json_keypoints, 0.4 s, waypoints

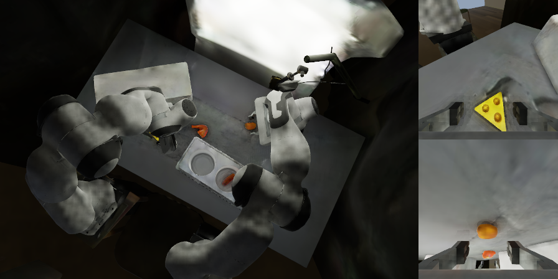R 568 -168 30, -42 59 -69, -83 -56 3, 51. L 339 166 35, -41 39 -82, 70 71 -1, 67. Camera 212 -154 1340, 16 9 -98, 48 -88 0
{"right": {"points": [618.2, -239.2, 112.5, 597.4, -148.2, 29.1, 538.1, -188.1, 31.0]}, "left": {"points": [387.6, 118.5, 133.8, 369.6, 196.8, 34.5, 308.2, 134.8, 35.1]}}

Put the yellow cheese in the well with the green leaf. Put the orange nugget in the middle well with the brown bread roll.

{"right": {"points": [617.3, -239.8, 96.6, 600.2, -148.2, 12.4, 538.8, -189.4, 12.6]}, "left": {"points": [384.3, 123.1, 116.9, 368.6, 199.8, 15.9, 306.8, 137.4, 16.3]}}
